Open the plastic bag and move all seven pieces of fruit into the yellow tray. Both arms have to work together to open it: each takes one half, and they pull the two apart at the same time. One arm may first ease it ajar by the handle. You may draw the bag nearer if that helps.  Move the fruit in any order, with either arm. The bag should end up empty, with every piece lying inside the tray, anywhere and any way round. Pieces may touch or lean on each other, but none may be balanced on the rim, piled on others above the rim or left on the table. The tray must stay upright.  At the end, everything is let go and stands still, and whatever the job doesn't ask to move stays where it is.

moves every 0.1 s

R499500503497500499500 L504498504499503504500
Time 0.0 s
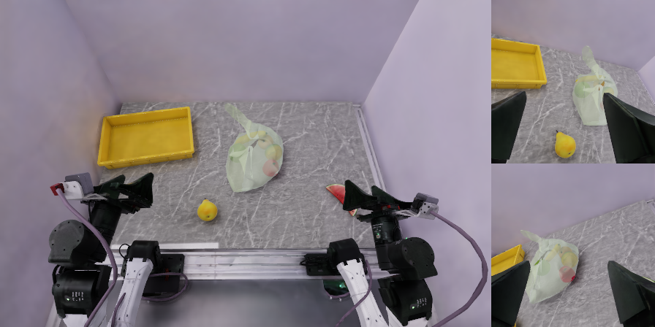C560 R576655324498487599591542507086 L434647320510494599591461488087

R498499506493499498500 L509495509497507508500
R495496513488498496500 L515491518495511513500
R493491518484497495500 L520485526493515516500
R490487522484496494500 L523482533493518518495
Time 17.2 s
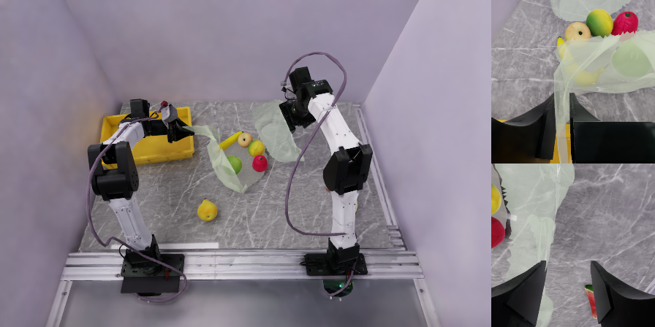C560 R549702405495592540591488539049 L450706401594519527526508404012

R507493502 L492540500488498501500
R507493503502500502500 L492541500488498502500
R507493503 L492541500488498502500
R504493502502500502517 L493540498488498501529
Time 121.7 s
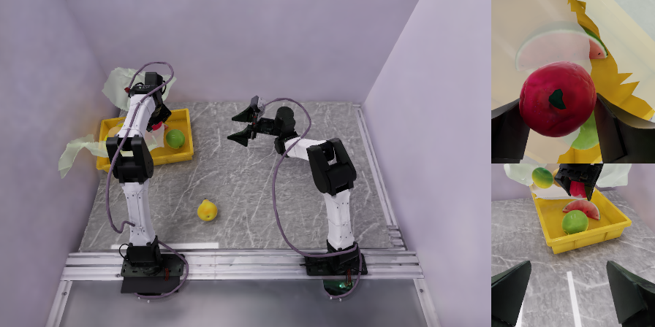C560 R484697402401493513513499599084 L409716417460585535563497578064

L499500503
L499504502
L499504502
L499504502
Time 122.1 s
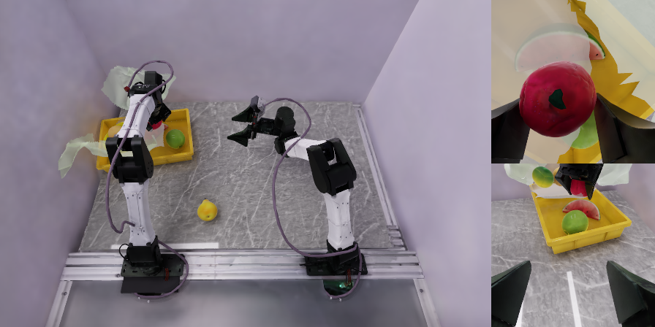C560 R484697402401493513513499599084 L409716418460584536563496578064

L499504501
L499504500
L499504500
L500504499
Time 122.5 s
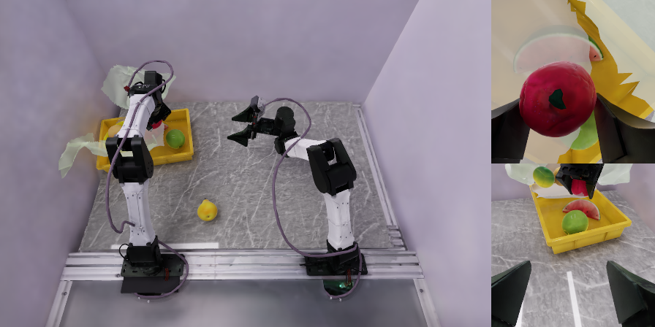C560 R484697402401493513513499599084 L409715418460584537563495578064

L500505499
L500504499
R509499505499502499500 L499498498500499503490
R518497510498504497500 L499491497502499506490
R530492514497506496500 L502483496504498509490
R540487518497508495500 L504474494505498510490
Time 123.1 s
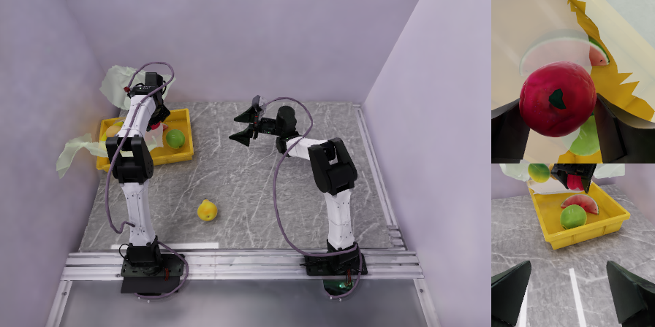C560 R488699404401496516516503599084 L407716417455582536562499579064

R543479517500509496500 L508465496507499509490
R544469513503508496500 L516463495508500508490
R542464508505507496500 L519468492507501506490
R542466506504507496500 L522475489505501505490
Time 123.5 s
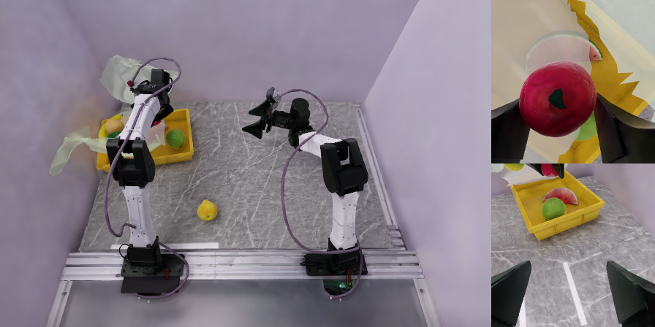C560 R501695411403500526526505596084 L412707416450576541563500577064

R545469505503508496500 L529481487504502503490
R546472503502508495500 L534485486504502502490
R546474501502508495500 L538488483503502500490
R546475497501507495500 L539487484503503500490
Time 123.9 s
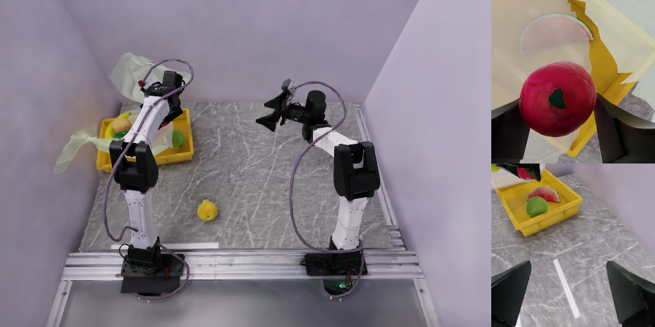C560 R514688415407503536536503593084 L422704412450574545568501574064

R546475495501507495500 L539487484504503500490
R546477493501507495500 L537488483503503500490
R546477490501507495500 L538491482502504500490
R545478487500507495500 L539491484502506500490
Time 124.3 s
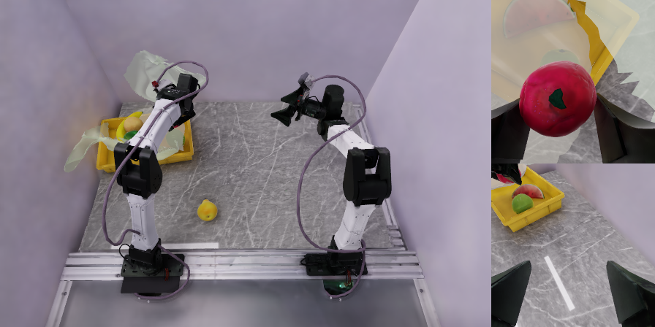C560 R529682417411506545545502589084 L435702409453573550573500569064

R544479485500507495500 L538493483501507500490
R544480482499507495500 L540494483501509500490
R544482479499507495500 L541494485502510499490
R543484478499507495500 L542495486502511499490
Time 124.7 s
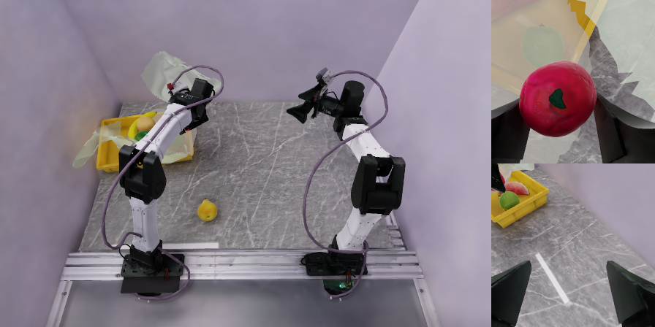C560 R543676415416510554554501584084 L447701405459573555580500560064

R542485475498507496500 L544496487502512499490
R540487472498506496500 L545497488502514499490
R539489470497506496500 L545498488501515499490
R537490467497506496500 L545499487501516499490
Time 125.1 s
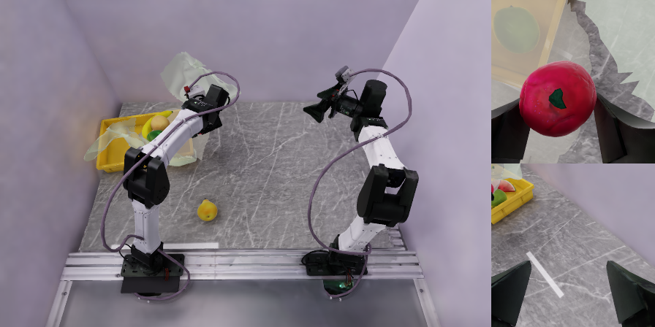C560 R557671411423513562563500578084 L461701401466572561587500549064

R536491465496506496500 L546498487501517498490
R534491463496506497500 L547500486500517498490
R532492460496507497500 L548499486500518497490
R531493458496507497500 L550499487500518497490
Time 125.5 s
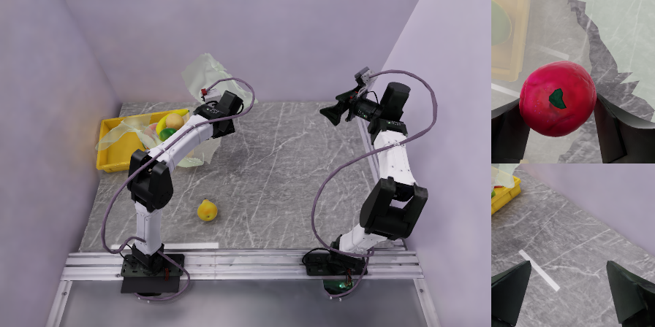C560 R570666404430516570571500571084 L473702398475571566594501534064

R528494457496506497500 L549501486499518497490
R526495456495506498500 L549501486499518497490
R524497454495506498500 L550503486499518497490
R521498453495507499500 L550504487499518498490
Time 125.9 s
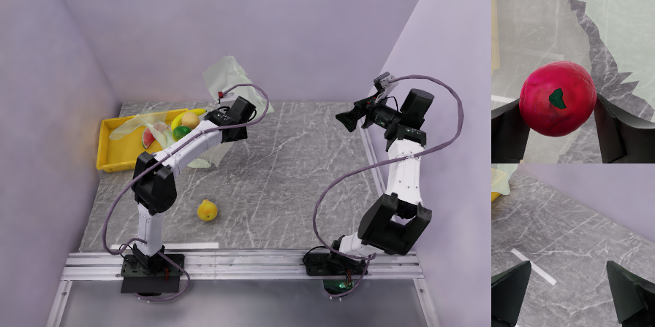C560 R581662394439520577578500562084 L486701394487571569598500519064

R517498450495507499500 L552505488499519498490
R514499448495507499500 L553507489499519498490
R512501448494506499500 L554508491499518497490
R508504447494507500500 L555512492499517497490
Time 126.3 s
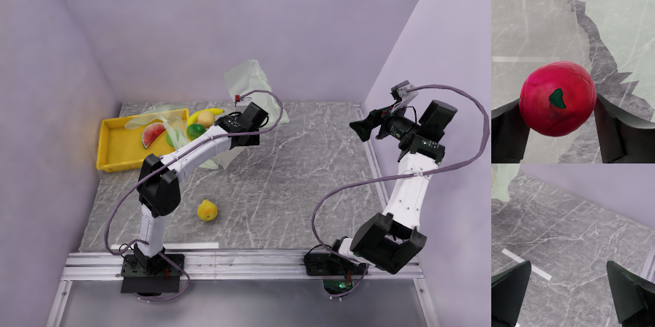C560 R590659381449523583585499552084 L499701390498570571600500503064

R504506446493507501500 L555515493499516497490
R501505445494507502500 L554516493499515497490
R496506444494507502500 L550519494499512496490
R492508445494507503500 L546521495499510496490
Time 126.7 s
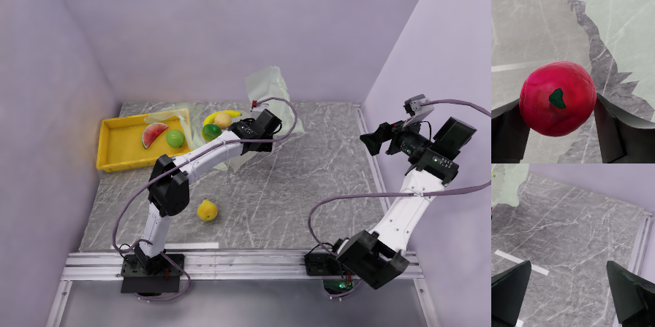C560 R594657366461527588591499541084 L511705387506570571600500490064

R488511446494507504500 L542522496499508496490
R483512447494507504500 L540526498499506496490
R479513448495508504500 L538530498499505496490
R477513452495507505500 L535531498499503496490
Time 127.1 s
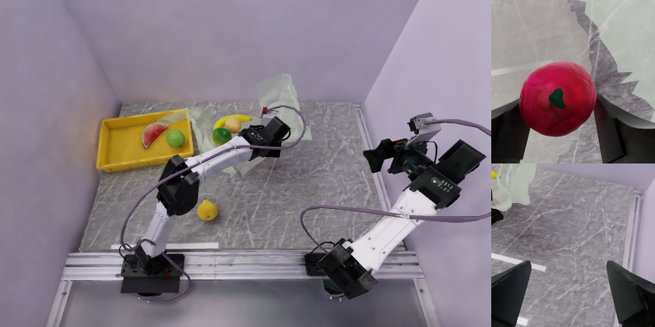C560 R594657351474530592596498528084 L519712386510571570599500486064

R477512459497507503500 L535536497499502496490
R479510466499507502500 L536539497499502496490
R481508478500504502500 L530531499500501495490
R485508488500500504500 L526527500500500495490
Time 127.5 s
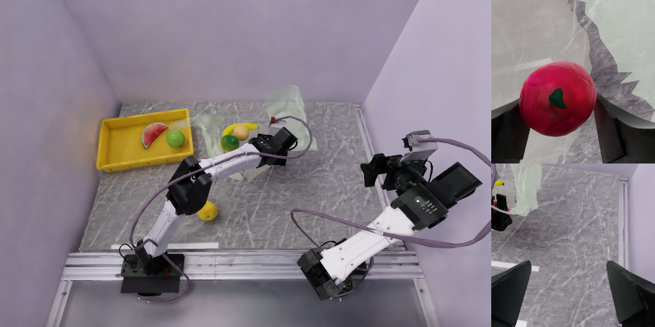C560 R590657341486531594599495516084 L525722385511572569598501483064

R488508495499497505500 L522524501500499495490
R492508498499496505500 L518524501500499495490
R493507499500496504500 L515528500500499496490
R494506500500497504500 L513524499500500497490
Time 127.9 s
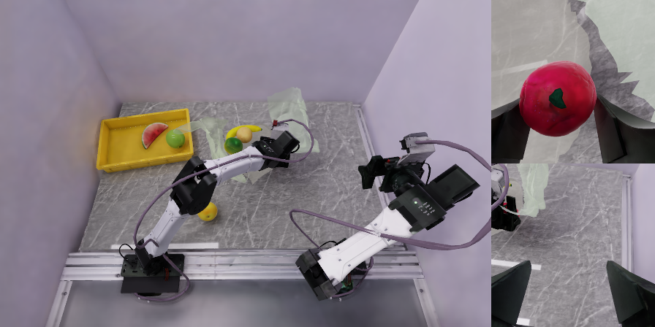C560 R589658340486532594599497516084 L529726386513570570598499483064

R494505500501497503500 L509525498
R495505500501497503500 L507527497
R496503500501497502500 L505530496
R497501500 L505528496
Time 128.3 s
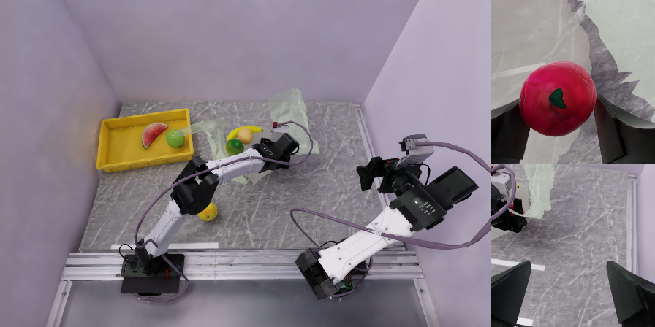C560 R588659340483531593598499519084 L529729386514570570598498483064

R498500500 L504527496
L504526495497499500490
L503526494497499501490
L502527494497499501490
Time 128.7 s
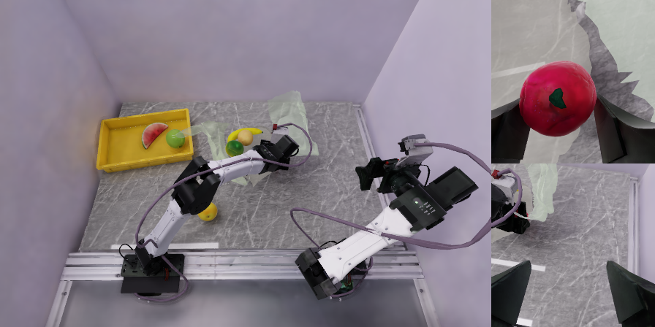C560 R587659340481531593598499520084 L529731386514570570598498483064

L502526494497499501490
L503523494
L503521495
L503519495498500500516
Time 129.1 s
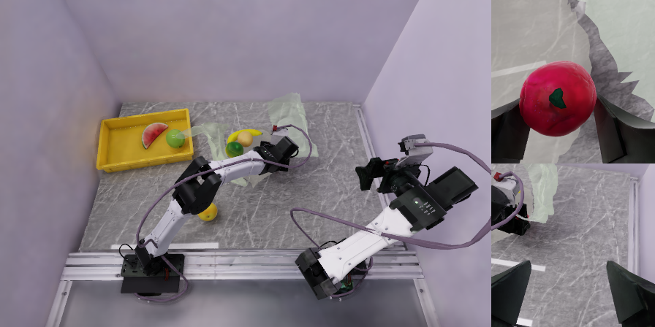C560 R587659340481531593598499520084 L529733386513570570598498483064

L503518495498500500516
L503518495498499500513
L503518494497500501500
L502518494497500501500
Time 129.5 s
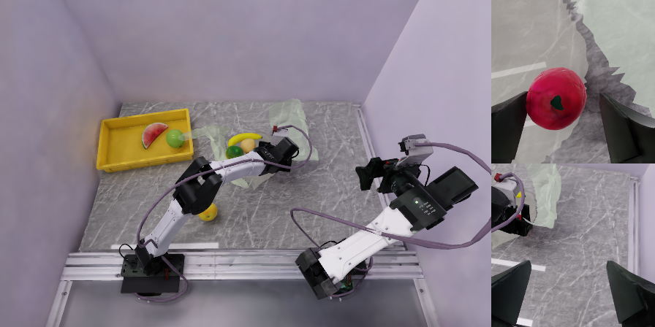C560 R587659340481531593598499520084 L530734386513570570599499483078

L502516494497500501500
L501510496
L501502499
hold
